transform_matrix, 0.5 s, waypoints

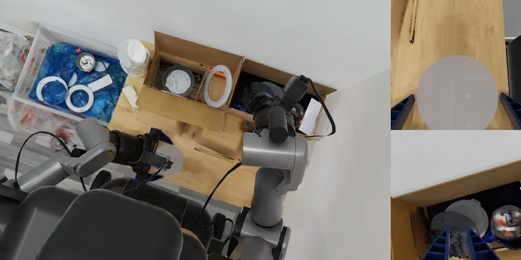R 429 -223 228, 56 0 -83, -23 -96 -15, 19. L 178 4 11, 2 -59 -81, -100 -4 0, 102. Camera 215 -76 1199, 7 1 -100, 33 -94 1
right matrix: 0.796 -0.230 0.560 0.429 -0.277 -0.961 -0.001 -0.223 0.538 -0.155 -0.828 0.228; gripper: 0.019
left matrix: 0.031 -0.999 0.023 0.178 -0.806 -0.039 -0.590 0.004 0.590 0.000 -0.807 0.011; gripper: 0.102

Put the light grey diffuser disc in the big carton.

right matrix: 0.796 -0.231 0.560 0.429 -0.278 -0.961 -0.001 -0.223 0.538 -0.155 -0.829 0.228; gripper: 0.020
left matrix: 0.031 -0.999 0.023 0.178 -0.806 -0.039 -0.590 0.004 0.590 0.000 -0.807 0.010; gripper: 0.080
